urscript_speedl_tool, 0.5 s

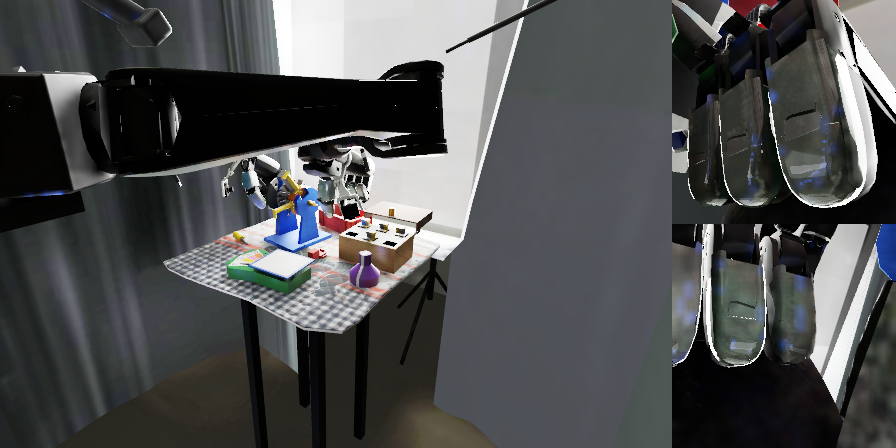R 0 292 844, -59 62 52, -61 7 -79, 31, tips 52 102 66, 58 49 73, 21 78 1, 33 77 -15, 45 76 -30. L -181 326 973, 48 56 -67, 71 21 68, 13, tips 28 -99 67, 31 -62 74, 12 -85 1, 27 -83 -11, 43 -81 -24. Camera 416, 0 37 93, 100 0 0

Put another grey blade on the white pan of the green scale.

speedl(in_tool([0.124, -0.027, -0.068, -0.60, 0.28, 0.05]), a=5) # right
rq_move(193) # right
set_thumb([0.000, -0.002, -0.001]) # right
set_index([0.000, 0.000, 0.000]) # right
set_middle([0.000, 0.000, 0.000]) # right
set_ring([0.000, 0.000, 0.000]) # right
set_little([0.000, 0.000, 0.000]) # right
speedl(in_tool([0.000, 0.000, 0.000, 0.00, 0.00, 0.00]), a=5) # left
rq_move(255) # left
set_thumb([0.000, 0.000, 0.000]) # left
set_index([0.000, 0.000, 0.000]) # left
set_middle([0.000, 0.000, 0.000]) # left
set_ring([0.000, 0.000, 0.000]) # left
set_little([0.000, 0.000, 0.000]) # left
